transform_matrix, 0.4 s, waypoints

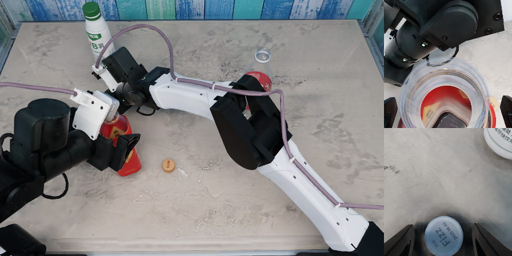R 437 209 14, 46 54 -71, 76 -65 0, 50. L 245 149 159, 72 -47 -51, -55 -83 0, 90. Camera -114 0 700, 55 0 -83, 0 -100 0
right matrix: 0.458 0.763 0.456 0.437 0.541 -0.647 0.538 0.209 0.705 0.000 -0.709 0.014; gripper: 0.050
left matrix: 0.423 -0.550 0.720 0.245 -0.281 -0.835 -0.473 0.149 0.862 -0.003 -0.508 0.159; gripper: 0.090

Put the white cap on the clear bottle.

right gripper: 0.017
left matrix: 0.415 -0.549 0.726 0.245 -0.275 -0.836 -0.475 0.149 0.867 -0.002 -0.498 0.161; gripper: 0.091
